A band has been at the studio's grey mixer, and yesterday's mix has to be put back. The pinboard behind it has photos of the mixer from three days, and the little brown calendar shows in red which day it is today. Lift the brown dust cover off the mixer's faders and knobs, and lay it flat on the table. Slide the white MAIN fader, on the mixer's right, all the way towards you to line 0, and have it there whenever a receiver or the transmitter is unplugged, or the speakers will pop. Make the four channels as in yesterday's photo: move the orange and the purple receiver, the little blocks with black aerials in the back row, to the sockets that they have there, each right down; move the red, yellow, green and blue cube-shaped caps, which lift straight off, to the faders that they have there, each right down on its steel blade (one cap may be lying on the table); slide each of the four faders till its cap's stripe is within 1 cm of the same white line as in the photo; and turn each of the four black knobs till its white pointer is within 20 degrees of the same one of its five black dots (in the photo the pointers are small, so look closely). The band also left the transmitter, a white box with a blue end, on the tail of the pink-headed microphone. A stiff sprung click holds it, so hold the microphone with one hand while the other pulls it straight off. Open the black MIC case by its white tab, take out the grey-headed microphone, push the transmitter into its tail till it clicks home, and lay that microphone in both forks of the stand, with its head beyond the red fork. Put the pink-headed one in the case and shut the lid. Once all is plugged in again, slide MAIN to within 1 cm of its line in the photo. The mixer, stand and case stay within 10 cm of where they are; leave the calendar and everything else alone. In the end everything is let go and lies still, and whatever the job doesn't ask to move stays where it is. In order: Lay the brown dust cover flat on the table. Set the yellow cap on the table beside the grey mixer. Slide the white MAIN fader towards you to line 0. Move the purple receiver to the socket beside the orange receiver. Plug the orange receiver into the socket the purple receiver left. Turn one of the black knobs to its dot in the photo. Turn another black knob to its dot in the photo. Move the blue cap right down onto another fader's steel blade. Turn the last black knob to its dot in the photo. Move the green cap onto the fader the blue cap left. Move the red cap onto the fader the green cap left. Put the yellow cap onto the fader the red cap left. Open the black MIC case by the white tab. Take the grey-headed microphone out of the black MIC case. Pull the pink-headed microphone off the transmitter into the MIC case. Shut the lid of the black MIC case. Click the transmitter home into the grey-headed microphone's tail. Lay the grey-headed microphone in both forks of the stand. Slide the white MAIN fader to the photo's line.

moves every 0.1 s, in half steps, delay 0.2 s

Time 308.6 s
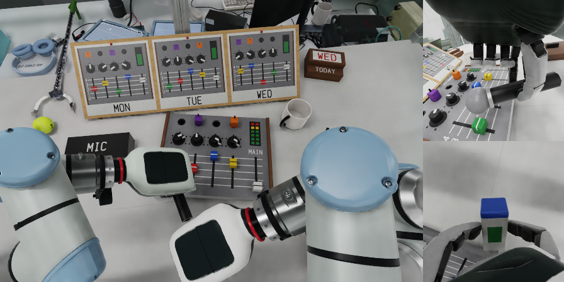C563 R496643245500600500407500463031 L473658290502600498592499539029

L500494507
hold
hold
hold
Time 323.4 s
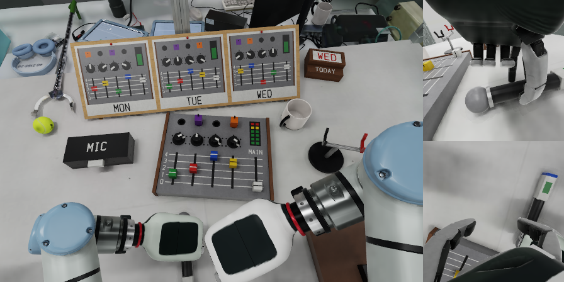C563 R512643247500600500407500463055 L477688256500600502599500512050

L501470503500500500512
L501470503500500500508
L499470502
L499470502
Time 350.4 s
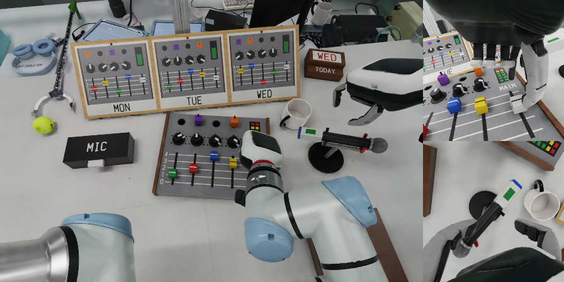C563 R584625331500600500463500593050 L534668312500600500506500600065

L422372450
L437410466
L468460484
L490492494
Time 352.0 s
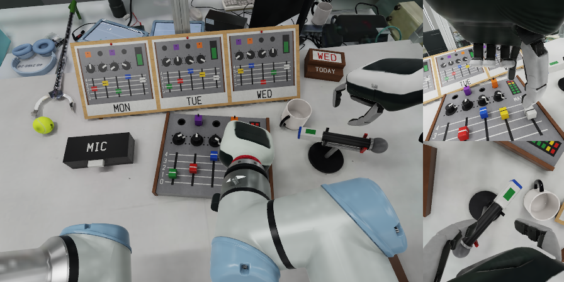C563 R584625331500600500463500593050 L521643303500600500506500600065

hold
hold
hold
hold
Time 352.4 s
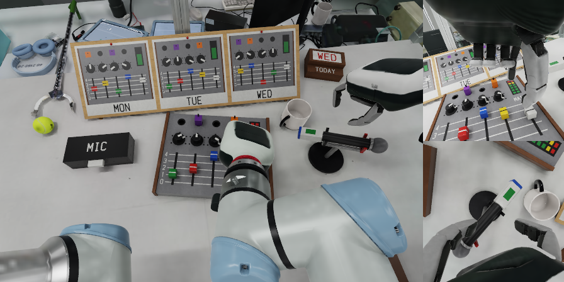C563 R584625331500600500463500593050 L521643303500600500506500600065

done
